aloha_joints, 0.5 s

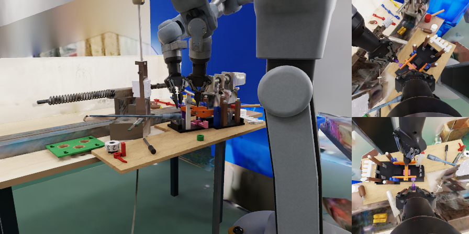R joints 21 64 -78 85 9 0 -65, 401 -31 83, -21 15 -97, 58 82 0, 13. L joints 132 74 -66 -121 -100 20 -20, 306 0 102, 13 -27 -95, -98 -18 -8, 0. Camera -71 926 307, 44 -86 -25, -89 -45 0
[2.306, 1.290, -1.150, -2.120, -1.754, 0.356, -0.357, 0.00, 0.365, 1.112, -1.363, 1.489, 0.153, 0.005, -1.128, 0.13]

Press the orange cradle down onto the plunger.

[2.364, 1.289, -1.171, -2.075, -1.734, 0.367, -0.361, 0.00, 0.365, 1.112, -1.364, 1.489, 0.154, 0.005, -1.127, 0.00]
